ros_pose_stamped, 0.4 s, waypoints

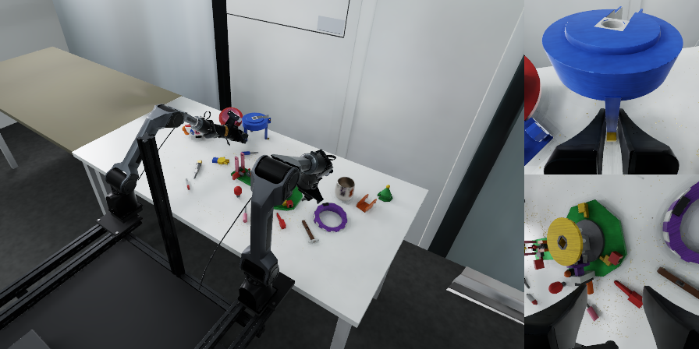R 350 -208 135, 22 40 -89, -17 -88 -44, 59. L 630 256 37, 84 -20 -51, -23 -97 0, 12. Camera -458 -636 948, 63 45 -63, 59 -81 1
right_pose: {position: {x: 0.3501, y: -0.2082, z: 0.1349}, orientation: {x: -0.966, y: 0.107, z: -0.092, w: 0.217}}
right_gripper: {position: 0.0590}
left_pose: {position: {x: 0.6304, y: 0.2565, z: 0.0371}, orientation: {x: 0.862, y: -0.102, z: 0.494, w: 0.059}}
left_gripper: {position: 0.0119}

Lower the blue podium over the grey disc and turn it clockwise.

right_pose: {position: {x: 0.3501, y: -0.2081, z: 0.1350}, orientation: {x: -0.966, y: 0.107, z: -0.092, w: 0.217}}
left_pose: {position: {x: 0.5693, y: 0.1306, z: 0.1155}, orientation: {x: 0.845, y: -0.199, z: 0.483, w: 0.117}}
left_gripper: {position: 0.0000}
